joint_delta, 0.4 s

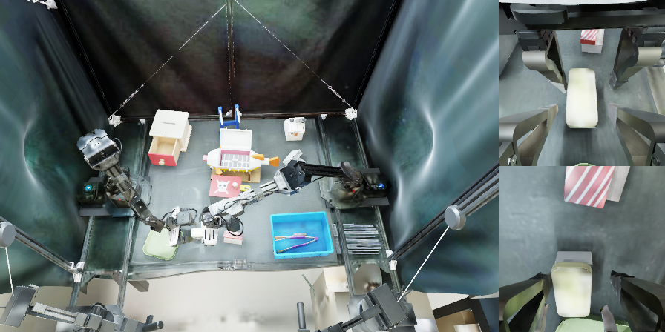R joints 19 52 -45 -4 70 -160, -193 126 27, -1 21 -98, -100 -1 1, 57. L joints -52 4 53 88 34 -129, -184 166 38, 1 -72 -69, -100 0 -2, 57. Camera -690 -14 1340, 53 -3 -85, -4 -100 1

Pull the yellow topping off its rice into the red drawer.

R496505509500493502501 L504497497501500499501
